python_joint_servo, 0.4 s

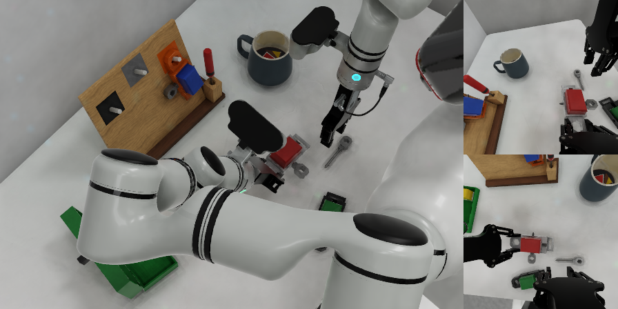R joints 43 92 49 110 57 -86 -110, 229 -99 117, 0 15 -99, 6 -99 -15, 35. L joints -71 -82 6 -87 38 -5 78, 279 17 76, 7 -54 -84, -99 3 -10, 32. Camera -31 463 1079, 33 -37 -87, -75 -66 0
right.servo_j([0.743, 1.613, 0.848, 1.912, 0.987, -1.497, -1.915])
right.gripper.move(0.035)
left.servo_j([-1.245, -1.431, 0.110, -1.514, 0.671, -0.088, 1.360])
left.gripper.move(0.032)

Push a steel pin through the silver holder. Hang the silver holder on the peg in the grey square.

right.servo_j([0.675, 1.500, 0.895, 1.976, 1.050, -1.488, -1.982])
right.gripper.move(0.036)
left.servo_j([-1.420, -1.409, 0.221, -1.552, 0.696, -0.016, 1.366])
left.gripper.move(0.020)
